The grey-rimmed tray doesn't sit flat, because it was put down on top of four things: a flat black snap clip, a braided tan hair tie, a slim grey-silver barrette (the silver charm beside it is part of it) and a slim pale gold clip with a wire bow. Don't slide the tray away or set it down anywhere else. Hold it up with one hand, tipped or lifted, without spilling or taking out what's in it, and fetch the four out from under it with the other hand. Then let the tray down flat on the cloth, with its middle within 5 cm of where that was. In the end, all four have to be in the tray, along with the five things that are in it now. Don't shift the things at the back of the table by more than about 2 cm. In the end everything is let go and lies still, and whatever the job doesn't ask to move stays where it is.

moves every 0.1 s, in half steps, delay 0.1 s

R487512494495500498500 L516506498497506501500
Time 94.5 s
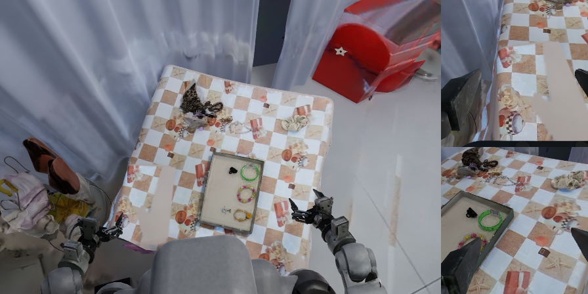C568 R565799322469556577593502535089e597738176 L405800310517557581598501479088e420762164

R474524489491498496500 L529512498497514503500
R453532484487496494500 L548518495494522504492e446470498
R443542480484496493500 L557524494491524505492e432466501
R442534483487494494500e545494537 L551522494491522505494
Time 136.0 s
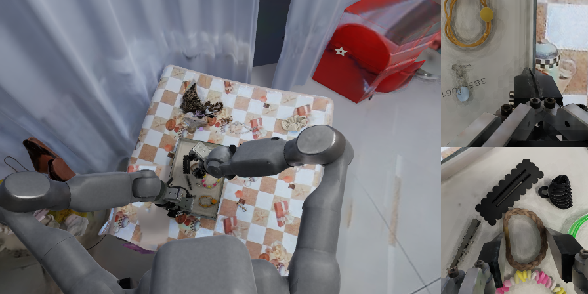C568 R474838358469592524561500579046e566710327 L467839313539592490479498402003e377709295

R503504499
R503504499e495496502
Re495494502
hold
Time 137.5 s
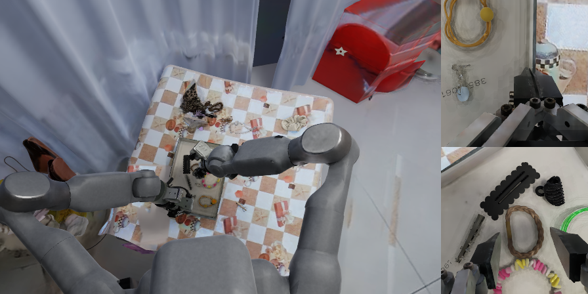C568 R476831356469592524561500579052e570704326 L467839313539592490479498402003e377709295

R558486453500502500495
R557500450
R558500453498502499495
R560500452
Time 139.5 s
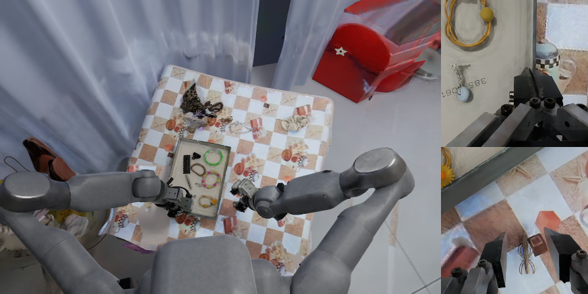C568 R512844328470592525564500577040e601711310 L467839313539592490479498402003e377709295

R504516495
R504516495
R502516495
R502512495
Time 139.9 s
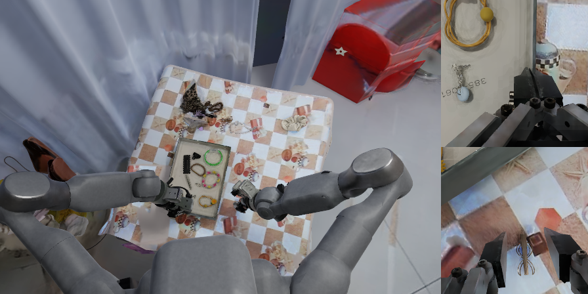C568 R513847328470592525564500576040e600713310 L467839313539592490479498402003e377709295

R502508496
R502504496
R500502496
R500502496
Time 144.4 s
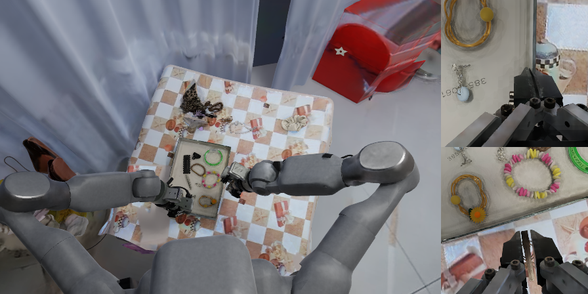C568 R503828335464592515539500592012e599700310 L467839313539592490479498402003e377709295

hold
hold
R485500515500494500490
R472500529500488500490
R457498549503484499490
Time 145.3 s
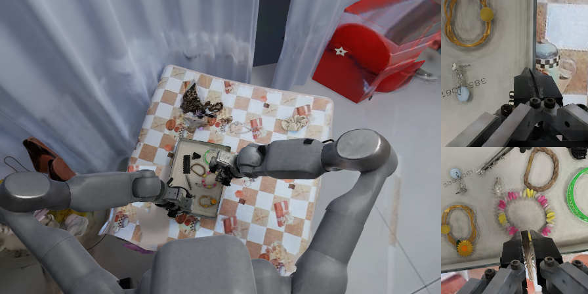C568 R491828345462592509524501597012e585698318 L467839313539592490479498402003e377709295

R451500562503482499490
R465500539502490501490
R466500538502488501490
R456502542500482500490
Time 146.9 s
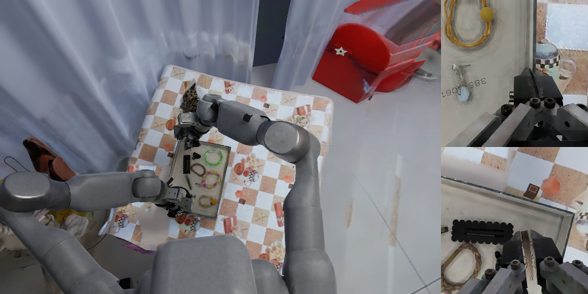C568 R461830376463593493482499598012e546711330 L467839313539592490479498402003e377709295

R495528502499498502490
R493522501
R496520500e499532497
R498516499500498500490e503530497
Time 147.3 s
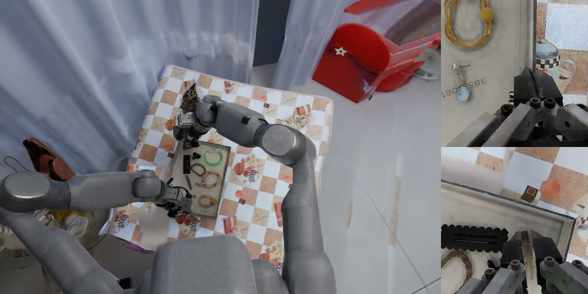C568 R460834377462592493480499598012e545716330 L467839313539592490479498402003e377709295

R495512498
R497512501
R500514500
R497514497
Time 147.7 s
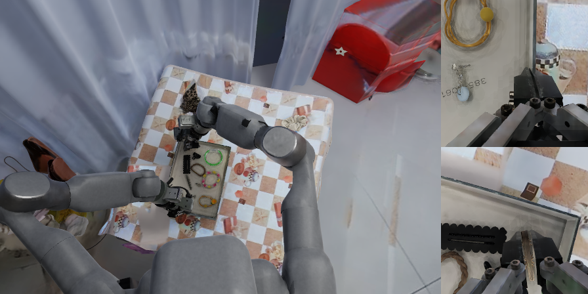C568 R460837378462592493480500598012e545720329 L467839313539592490479498402003e377709295

R497510497e505524498
R498504499500498500514e505520498
R496500498497500503511
R499500502500500500509
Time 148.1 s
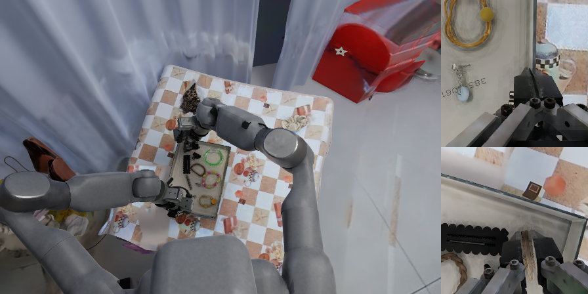C568 R460838377462592492480500598016e546723329 L467839313539592490479498402003e377709295

hold
R496500498
hold
hold
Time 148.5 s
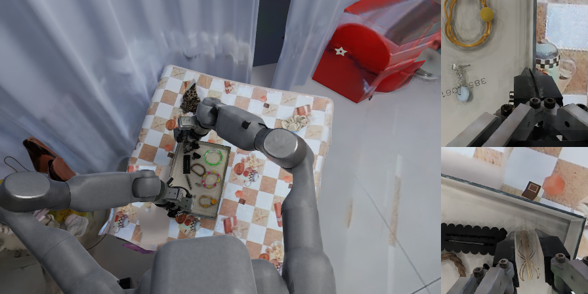C568 R460838377462592492480500598022e546723329 L467839313539592490479498402003e377709295

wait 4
R500480500
R500462500
R507440499 L512500497
R513428495e548468499 L525500493
R513432495e548476499 L531498489
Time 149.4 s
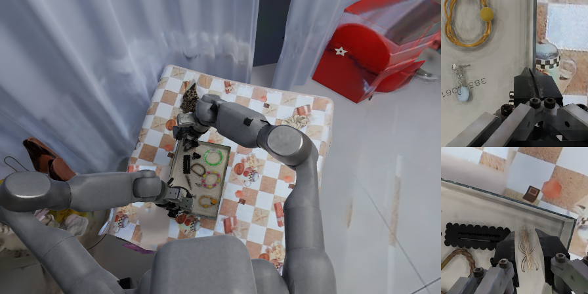C568 R461830377463593492479500598022e549718329 L468839313539592490480498402003e378709296

R525450483498506504509 L541500485
R548466471499512502509 L554504482
R560474467499514502506 L560502478
R562480464499512502510 L558508477e525534522
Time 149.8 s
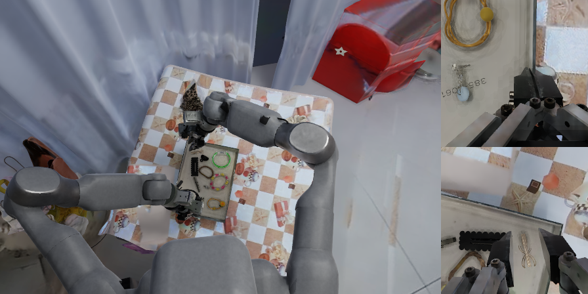C568 R468822374462592495485500599029e562714328 L477839310539592490480498402003e382712300

R562486462499512502509 L560512478e529538524
R562490462499512502506 L562514477
R562490462499512502510 L559518480
R564490463499512502508 L554524482
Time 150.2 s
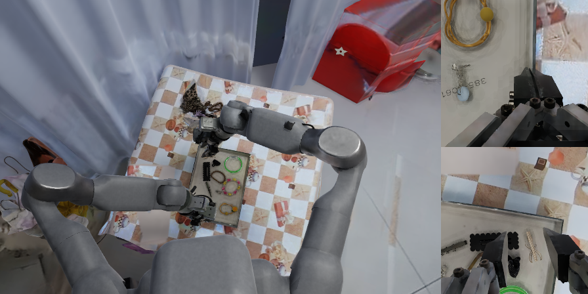C568 R481819367461592498494499600039e578710323 L489842306539592490479498402003e388719304

R564490464500512500506 L548526484
R564492463498512499510e562474464 L541522487
R565492461497512501508e559472460 L532518492e539506521
R568494464500512500506 L527518494e539498521
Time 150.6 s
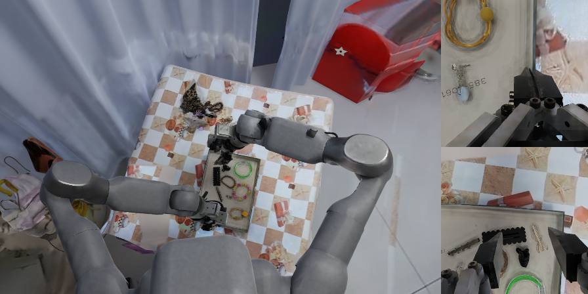C568 R493818360461592501503500600050e592708316 L498846302539591490479498402003e395725308

R568494464500514500510 L513516499
R567492462498514499508 L504514502
R565492461500512500506e555478450 L502512501
R564492463499512502510e552476446 L504512500e518494510
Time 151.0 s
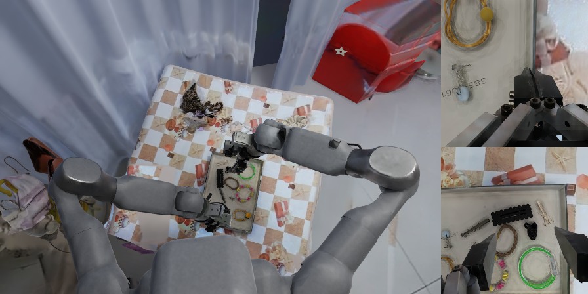C568 R507816354462592505512499599061e604705306 L500849302539592490479498402003e400725311

R567492462498512499508 L504514502e519492511
R565492465500514500506 L498512504
R564492463500512500510 L498508505
R567494462499514502508 L499504502
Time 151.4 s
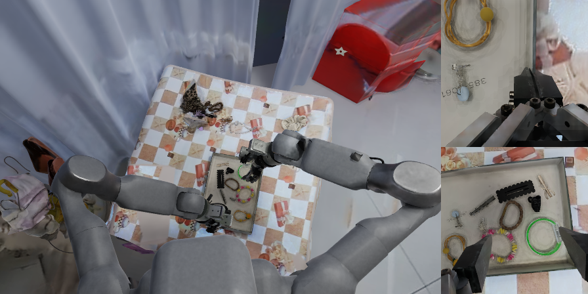C568 R520815347462592508520499598070e614702295 L501851302539592490479498402003e402724312

R566492463499514502506
R561494465500512500509e539494430 Le510490507
R548494471500510500508e529494443 Le512488507
R538494477500508500506
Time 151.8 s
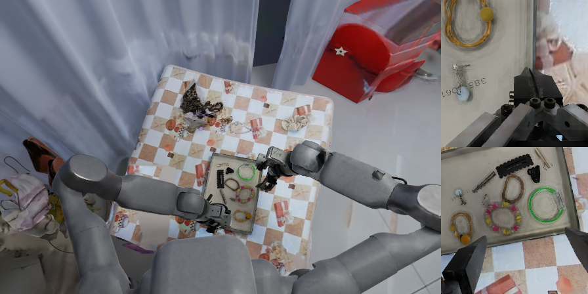C568 R532813341463592512529499596081e623703281 L501851302539591490479498402003e403724313

R532496481499508502500
R525496483499506502500
R516498489
R510498491
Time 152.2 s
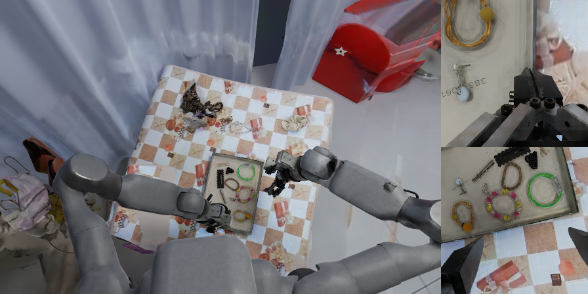C568 R538813338463592513533500594084e627704273 L501851302539592490479498402003e403723313

R513500490500502500500e504490486
R513500490e504490486
R510498491500504500500
R509498493
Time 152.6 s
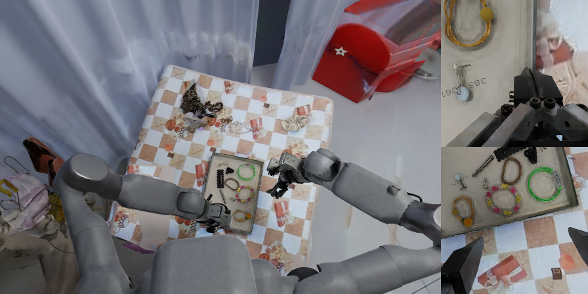C568 R541812337464592514534499594084e628703270 L501851302539592490479498402003e404723313

R510498491
R509498493500502500500 Le507492503
R505500493e501492494 Le507492503
R502500495e498490499
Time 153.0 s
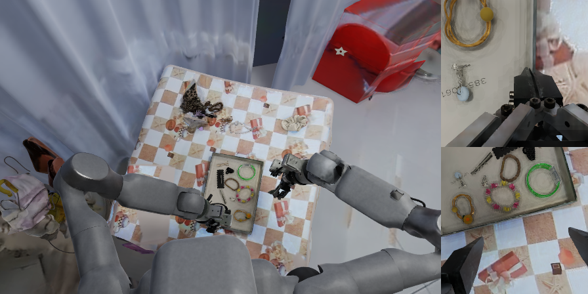C568 R543812336464592514535499594084e629704267 L501851302539592490479498402003e404723313

hold
hold
R496500498
R496500498
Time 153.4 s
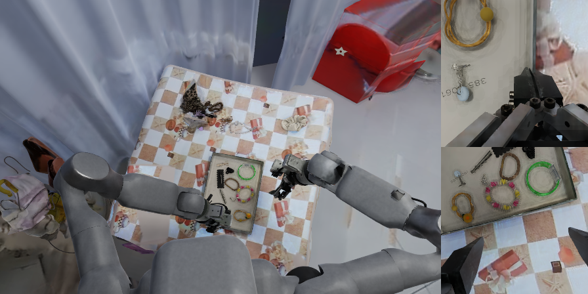C568 R543812335464592515536499593084e629703267 L501851302539592490479498402003e404722314

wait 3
L502502501
L502504501
L500504500498500499524
L501502498498500499524
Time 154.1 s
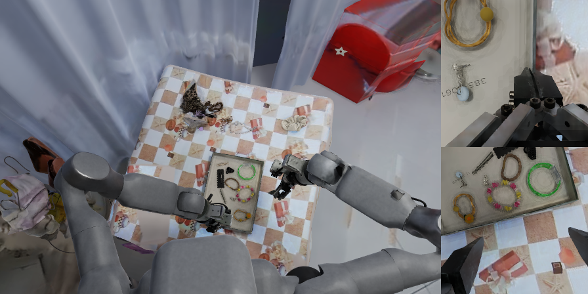C568 R543812335464592515535499593084e628703267 L501852302539591490479498402004e405722314

L496502498497500501519
L497502497499500502507
L499502497
L500500496
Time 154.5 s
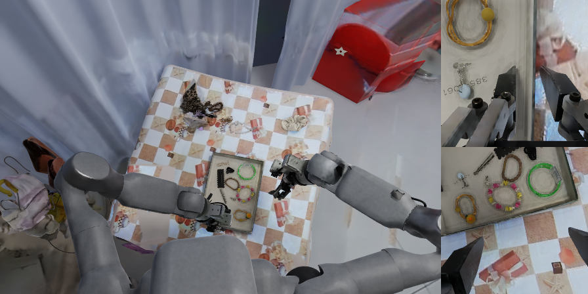C568 R543812335464592515535499593084e628703267 L501852303539592490480498402025e405722314

L500500496
hold
L499484497
L501468498
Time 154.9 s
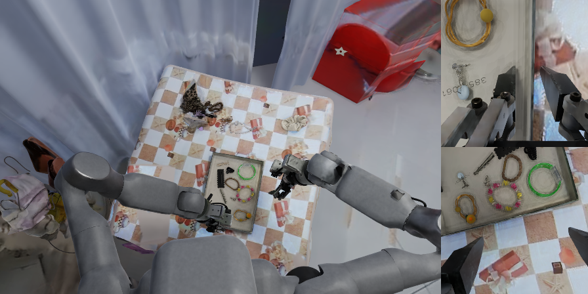C568 R543812335464592514535499593084e628703267 L501852302539592490480498402025e404721314

L500436500
L499418497
L499410487
L498412475
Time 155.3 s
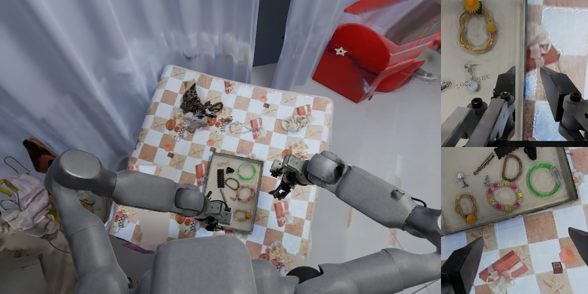C568 R543812335464592514535499593084e628703267 L500839301538592490480497402025e401714312

L498432475
L499450482
L500474491e506462501
L500490500e514470504
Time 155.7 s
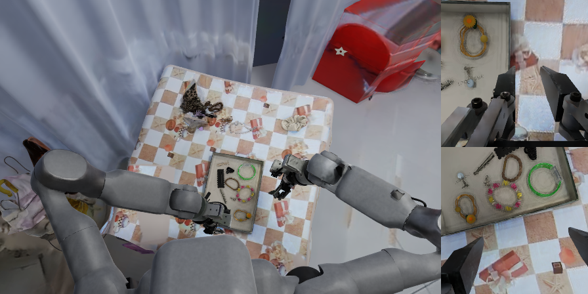C568 R543812335464592514535499593084e628703267 L500827297539591489480497402025e397706310

L497500503
hold
hold
hold
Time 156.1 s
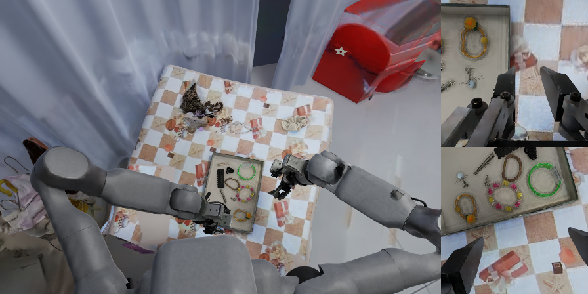C568 R543812335464592514535499593084e628703267 L500826297539592489480497402025e399703311

hold
hold
hold
hold
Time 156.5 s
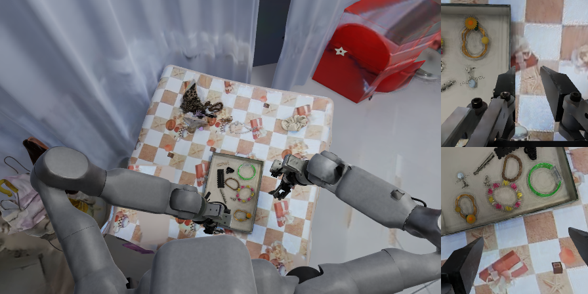C568 R543812335464592514535499593084e628703267 L500826297539592490479498402025e399703311

hold
hold
hold
hold
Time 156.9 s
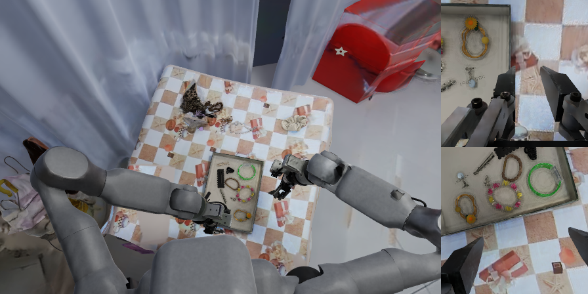C568 R543812335464592514535499593084e628703267 L500826297539592490479498402025e399703311

hold
hold
hold
hold
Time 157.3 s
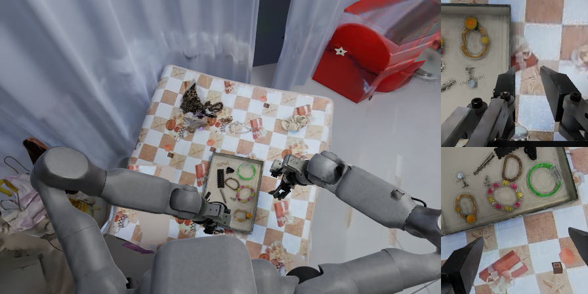C568 R543812335464592514535499593084e628703267 L500826297539592490479498402025e399703311

done
